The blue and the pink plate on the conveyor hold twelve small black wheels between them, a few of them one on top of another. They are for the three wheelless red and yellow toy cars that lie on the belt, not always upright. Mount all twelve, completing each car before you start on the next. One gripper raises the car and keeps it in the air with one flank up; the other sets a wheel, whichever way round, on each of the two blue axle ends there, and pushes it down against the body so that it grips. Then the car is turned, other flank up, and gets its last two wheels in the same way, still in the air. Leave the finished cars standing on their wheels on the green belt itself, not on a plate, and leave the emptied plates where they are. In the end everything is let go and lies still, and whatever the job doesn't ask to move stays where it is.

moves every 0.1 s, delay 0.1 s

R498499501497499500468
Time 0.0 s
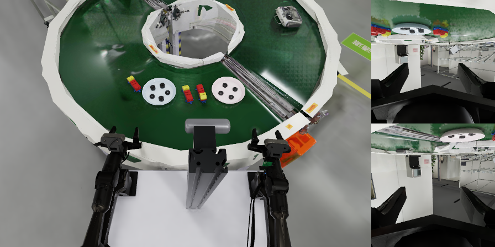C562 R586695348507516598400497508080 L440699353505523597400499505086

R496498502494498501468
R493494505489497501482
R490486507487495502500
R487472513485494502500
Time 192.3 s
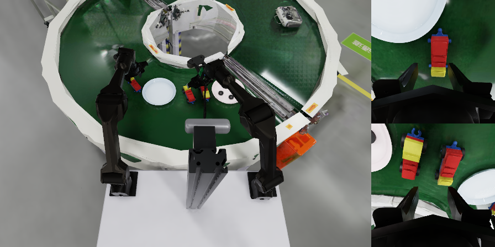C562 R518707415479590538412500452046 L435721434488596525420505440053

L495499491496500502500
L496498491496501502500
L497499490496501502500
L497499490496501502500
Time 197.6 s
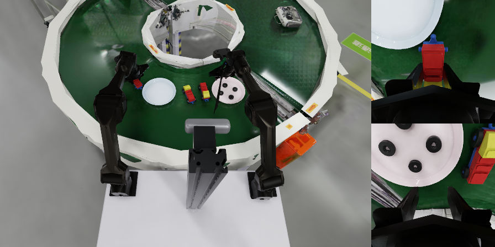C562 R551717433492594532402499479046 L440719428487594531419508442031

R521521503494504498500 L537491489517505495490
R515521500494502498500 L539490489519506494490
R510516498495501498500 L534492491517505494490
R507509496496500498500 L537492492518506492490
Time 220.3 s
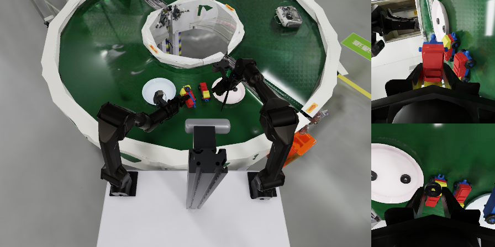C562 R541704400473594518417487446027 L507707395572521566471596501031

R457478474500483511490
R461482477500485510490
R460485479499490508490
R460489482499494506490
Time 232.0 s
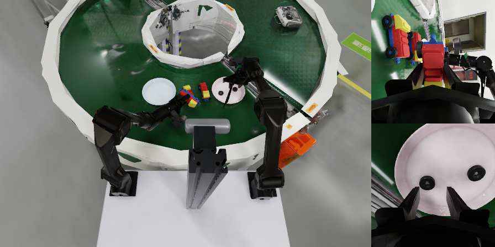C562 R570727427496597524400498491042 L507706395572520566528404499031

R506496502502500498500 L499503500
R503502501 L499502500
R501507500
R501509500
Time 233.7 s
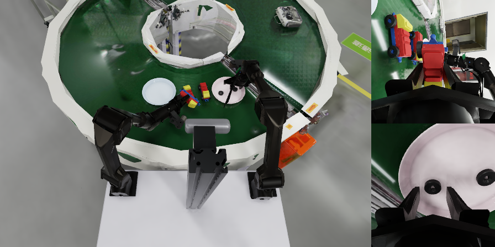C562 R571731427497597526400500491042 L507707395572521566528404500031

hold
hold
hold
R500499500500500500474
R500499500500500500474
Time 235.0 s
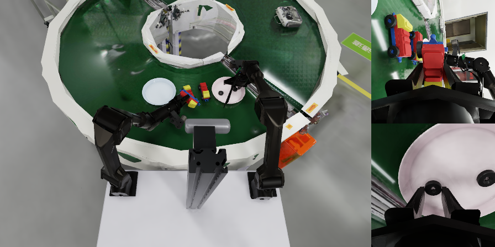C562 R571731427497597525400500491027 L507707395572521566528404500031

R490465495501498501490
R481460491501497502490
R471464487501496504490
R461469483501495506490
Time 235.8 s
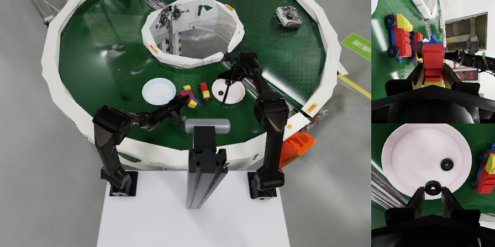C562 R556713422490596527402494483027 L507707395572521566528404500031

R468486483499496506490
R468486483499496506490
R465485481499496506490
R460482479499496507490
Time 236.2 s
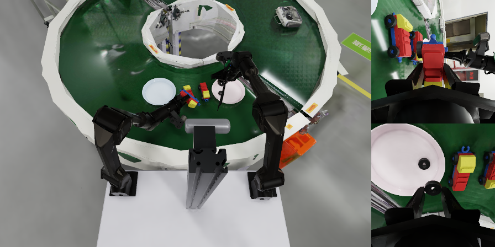C562 R545707417483595527403489478027 L507707395572521566528404500031

R467486482499497506490
R466486482499496507490
R464485481499496507490
R460482480499496507490
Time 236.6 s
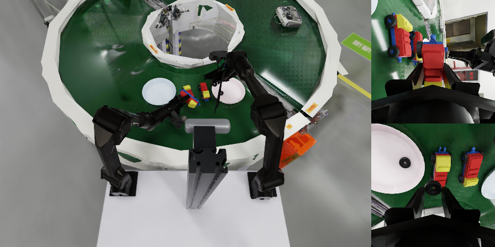C562 R536703413478594527405485474027 L507707395572521566528404500031

R468486483499497506490
R465484483500496507490
R462482483500495508490
R458479482500495509490
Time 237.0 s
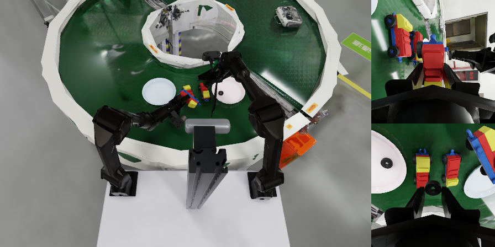C562 R525698408472593526407481470027 L507707395572521566528404500031

R466483485500496507490
R465487485500497506490
R466490486500499504490
R467492488500500504490
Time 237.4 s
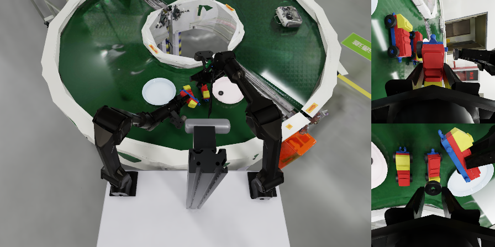C562 R517695405469591525408478466027 L507707395572521566528404500031

R470494489500500503490
R477498492
R482503495
R485507497
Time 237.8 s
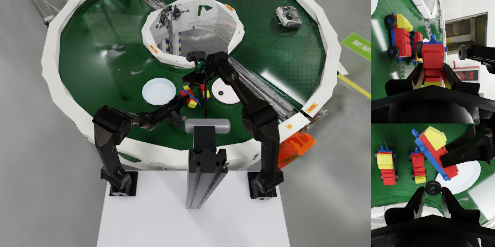C562 R509693402467591526409476466027 L507707395572521566528404500031

R486508497
R486508498
R486507499
R486507499
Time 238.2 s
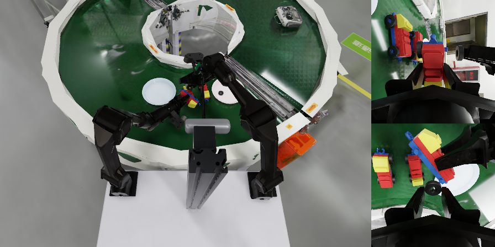C562 R507695401468591525409477467027 L507707395572521566528404500031

R487508500
R490507500
R492505501
R493504501
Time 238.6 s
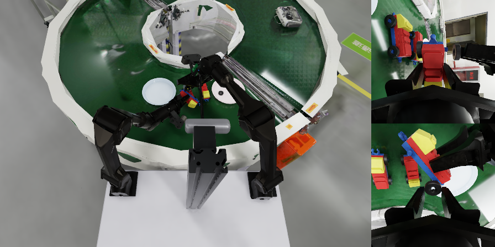C562 R505696401467591525409477466027 L507707395572521566528404500031

R494504501
R494504501
R494503501
R495503500
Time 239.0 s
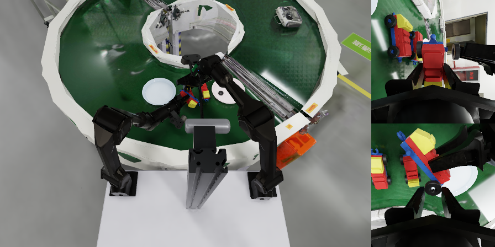C562 R504696401467591526409477466027 L507707395572521566528404500031

R497503500
R498501499
hold
hold
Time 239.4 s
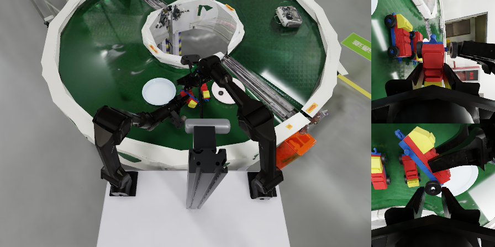C562 R504697401467591526409476467027 L507707395572521566528404500031

hold
R497501498
R495502497
R496503498
R497503499
R499503500
R500503500
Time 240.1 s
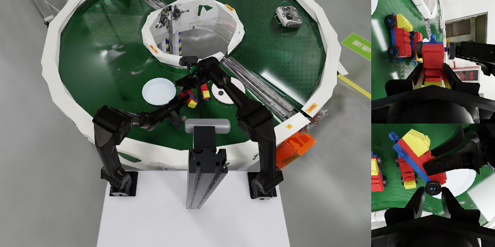C562 R502698400466591526409476466027 L507707395572521566528404500031

R500503500
R500503500
R500503499
R500504499
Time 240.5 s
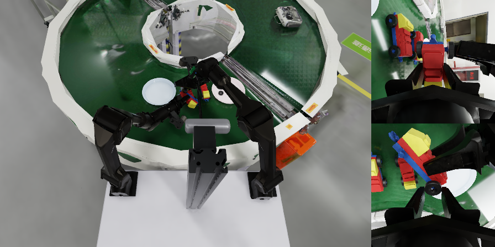C562 R502699401466591526409476466027 L507707395572521566528404500031

R500505499 L500498501
R500506498 L500498501
R500508498 L501498501
R499509498 L501497500
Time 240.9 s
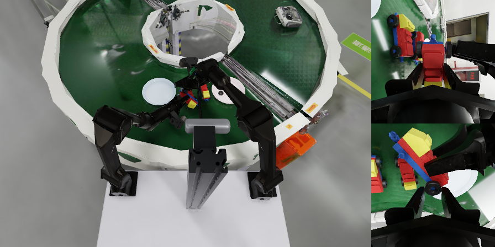C562 R502701401466590527409476467027 L506708395572522566529404501031

R499509497 L501497501
R499511497500500500490 L501498501
R499512496 L501496501
R499511496 L501494501
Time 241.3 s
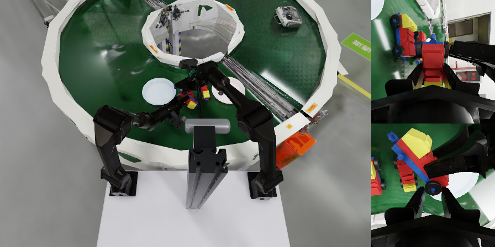C562 R501703401466590528409475467027 L506710395571524566530405502031

R499509495 L502492501
R500508495 L502492500
R502501496 L502492500
R503493498498499498490 L502493500
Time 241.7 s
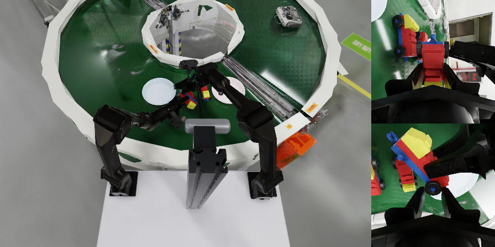C562 R501703401465589529409475467027 L506710395571524566530405503031

R503494498498499498490 L502493500
R503497498 L502496500
R502502498
R502504498 L501502500
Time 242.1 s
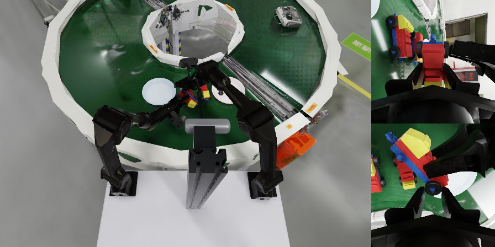C562 R501700401465589528409475467027 L506707395572521566528404500031

R502503498 L500502500
R502504498 L500502500
R502504498 L500502500
R501503498 L500502500
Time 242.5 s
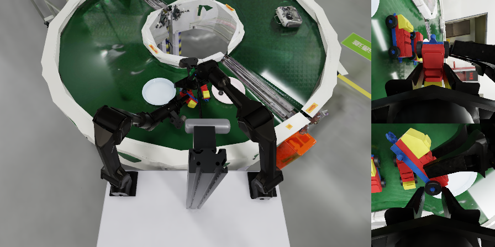C562 R502700401465590528409475467027 L506707395572521566528404500031

R501503499
R501502499
hold
hold
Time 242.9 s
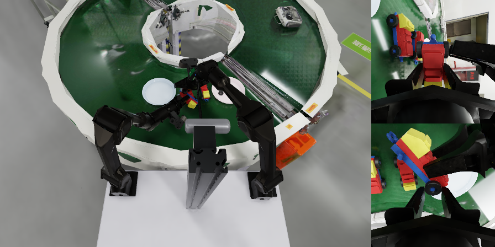C562 R502701401466590527409475467027 L507708395572522566529404500031

hold
R500501499500500500517
R500501499500500500517
R500500500500500500511
hold
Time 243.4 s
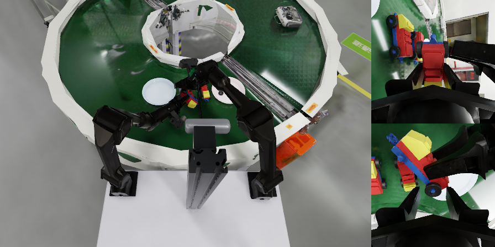C562 R502701401466590527409476467042 L507707395572522566529404500031

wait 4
R503489500
R506478500
R510469501
R512461504503500502500 L499503500
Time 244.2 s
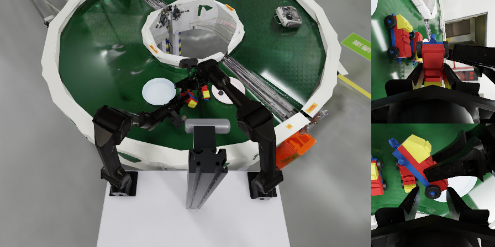C562 R502698399467591524409476466042 L507706395572520566528404499031

R523467510504501502500 L499505499
R532473514504501502500 L499505499
R539483518503501501500 L499505499
R541494519502501499500 L499505499
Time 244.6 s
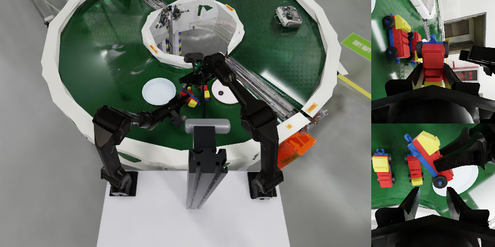C562 R511693402467591526409476467042 L507706395572520566528404499031

R535500516501501498500 L499505499
R532507515501501497500 L499504499
R531513515500501495500 L499504499
R533519517500502494500 L499504499
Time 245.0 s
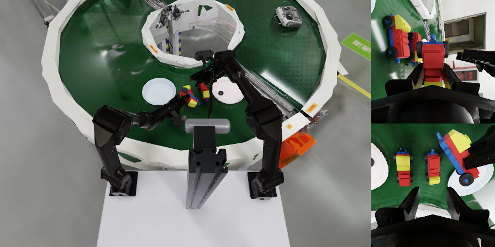C562 R521696406471593524407479469042 L507706395572520566528404499031

R525513515501502495500 L499504499
R527516516500502494500 L499504499
R529518519500502494500 L499503499
R534522521500502493500 L499503500
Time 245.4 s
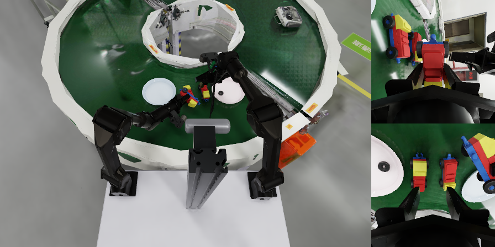C562 R530705409478595521405485471042 L507706395572520566528404499031

R527514518501501494500 L499502500
R527513518501501494500
R529514519501501494500
R534518521501502493500
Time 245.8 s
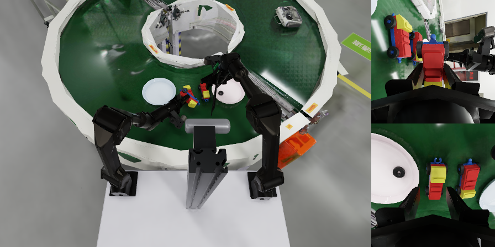C562 R537711412484597519404490472042 L507707395572521566528404499031

R528511517502502494500
R528513517502502494500
R527514518501501493500
R528516518501501493500
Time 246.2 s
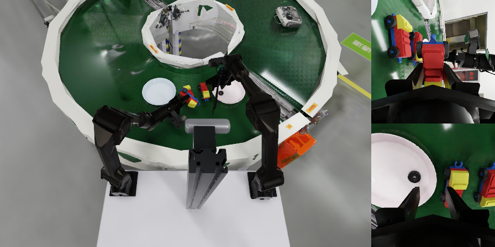C562 R544719416490598518403495475042 L507707395572521566528404499031

R524517514501501494500
R518514510501501496500
R513511508
R511509506500500498500
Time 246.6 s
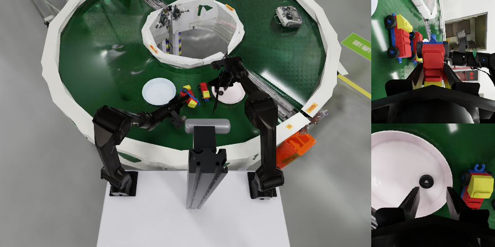C562 R549725419494598517403499476042 L507707395572521566528404499031

R510504504
R509499504
R508493505
R508492505
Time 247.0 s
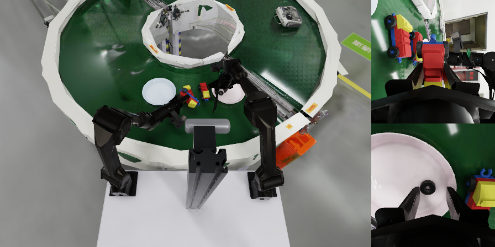C562 R549729418495599515403499476042 L507707395572521566528404500031

R508491505
R508492504
R507496503
R505501502
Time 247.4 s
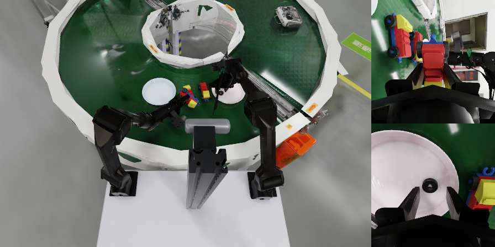C562 R551728419496599516403500476042 L507707395572521566528404500031

R502504501
R501506500
R501509500
R501510499
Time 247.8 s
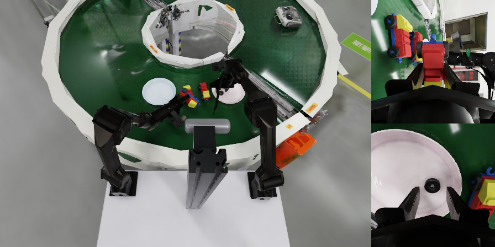C562 R551729419496599516403500476042 L507707395572521566528404500031

R501508500
R501506499
R501504499
R501504499
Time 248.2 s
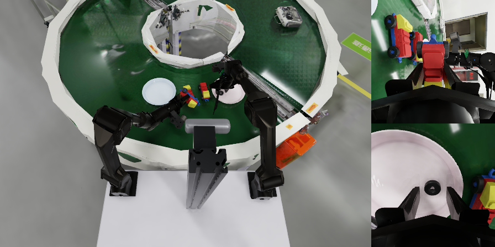C562 R551730420496599517403500476042 L507707395572521566528404500031

R501503499
R501503499
R500502500
hold
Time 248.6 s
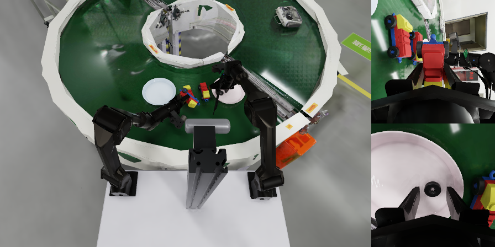C562 R551731419496599516403500476042 L507707395572521566528404500031

hold
hold
R500500500501500500474
R500500500501500500474
R500500500500500500486
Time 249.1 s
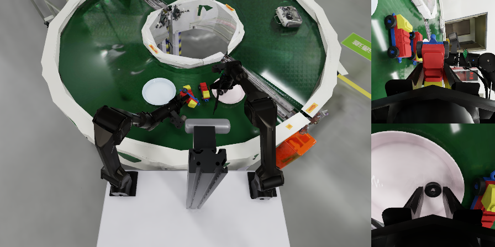C562 R551731419496599517403500476027 L507707395572521566528404500031

R500499500500500500491
R500499500500500500491
R500499500500500500491
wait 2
R499485499
R499471498501500501490
R492459490502495503490
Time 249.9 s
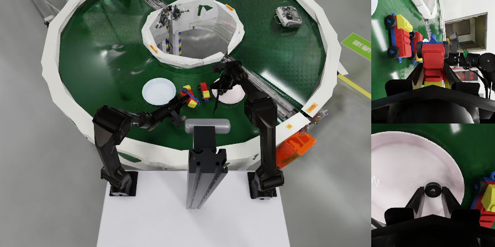C562 R551730419496599516403500476027 L507707395572521566528404500031

R485451482503490506490
R474451470503484509490
R466456460501480511490
R461460454501478512490
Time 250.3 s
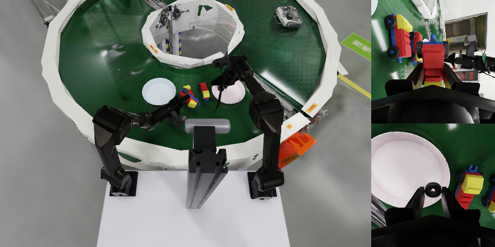C562 R547714413487597520407496463027 L507707395572521566528404500031

R458461452501477513490
R458464454501476514490
R458467456501476514490
R458478465500484511490
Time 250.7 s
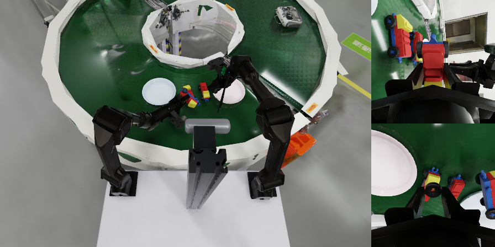C562 R536701400471594518421487440027 L507707395572521566528404500031

R460488473498491507490
R464495479497496505490
R469498483497499504490
R478498488497501504490
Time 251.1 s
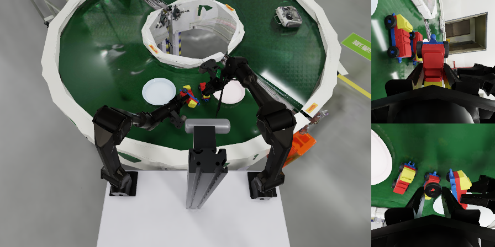C562 R526698393466593515428485433027 L507707395572521566528404500031

R481501491497501503490
R484505494498501503490
R484506495498501503490
R484507496498501503490
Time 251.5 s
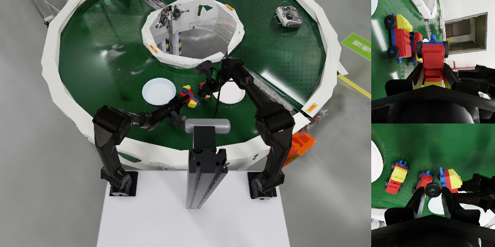C562 R522698392466593515427484433027 L507707395572521566528404500031

R484507497498501503490
R484508497498501503490
R485510497498501502490
R487510497498501502490
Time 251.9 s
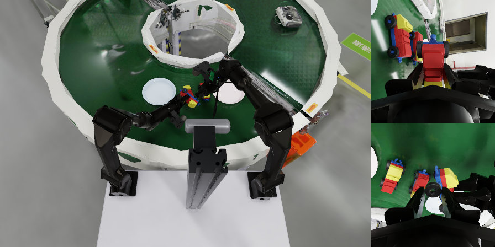C562 R520698391465592516428484433027 L507707395572521566528404500031

R490509498498501502490
R491508499497502502490
R492507499497502502490
R492506499497501502490
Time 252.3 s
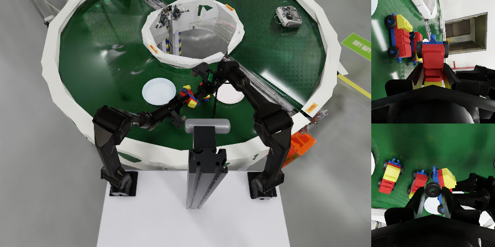C562 R519699391465593516427484433027 L507707395572521566528404500031

R492506499498501502490
R493504499
R494501500
R496501499
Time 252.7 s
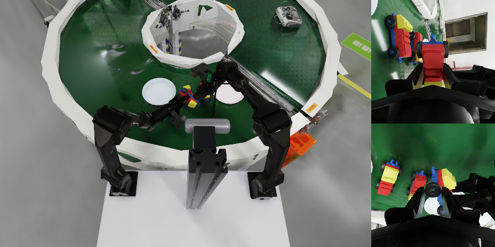C562 R518700391465592515427483434027 L507707395572521566528404500031

R498501499
hold
hold
hold
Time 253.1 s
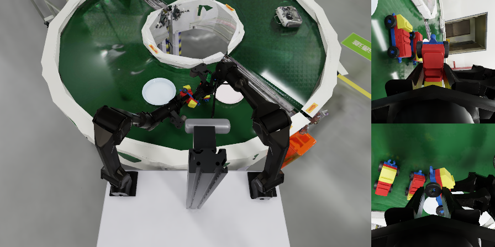C562 R517701391464592514427482434027 L507707395572521566528404500031

hold
R499501499
R497501498
R497502499
R498502499
R499503500
R500504500
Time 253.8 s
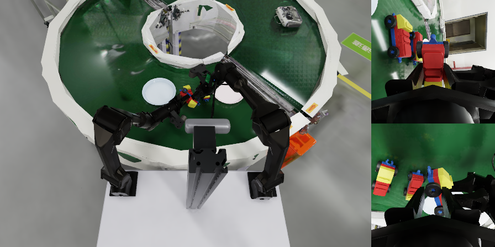C562 R516701390464592515427482434027 L507707395572521566528404500031

R500504500
R500504500
R499504500
R499504500
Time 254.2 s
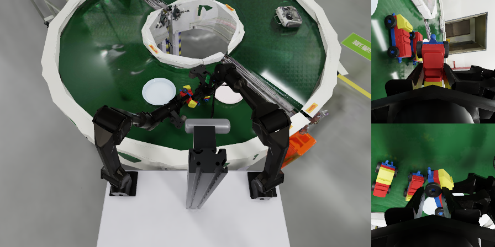C562 R516702390464592515427482434027 L507707395572521566528404500031

R499504500
R500505499
R500506499
R499507498
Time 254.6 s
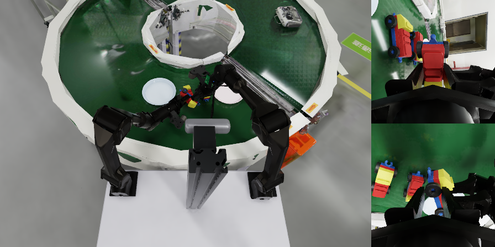C562 R516703390464592515426482435027 L507707395572522566529404500031

R499508499
R498510499 L501497501
R498511498500499500490 L501497500
R498513498501499501490 L501497501
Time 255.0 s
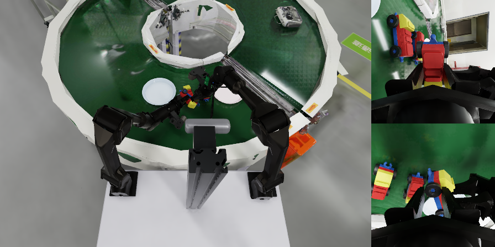C562 R515705390464592515426482435027 L506708395572522566529404501031

R498512498 L500497501
R499511497 L501494501
R500507497 L502491501502500497490
R501505497 L503490501502500497490
